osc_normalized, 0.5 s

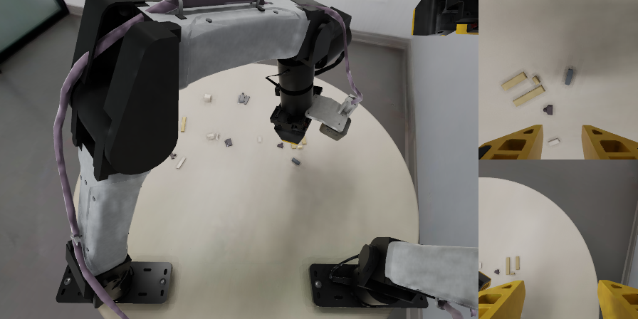R 311 -293 323, 62 -1 -78, -1 -100 1, 52. L 284 -120 110, -1 -20 -98, -89 45 -8, 26. Camera -45 -5 527, 53 2 -85, 1 -100 -1

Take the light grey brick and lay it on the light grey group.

[0.003, 0.010, 0.006, 0.012, -0.003, 0.016, -0.08, 0.013, -0.023, -0.095, 0.212, -0.077, -0.264, 0.42]
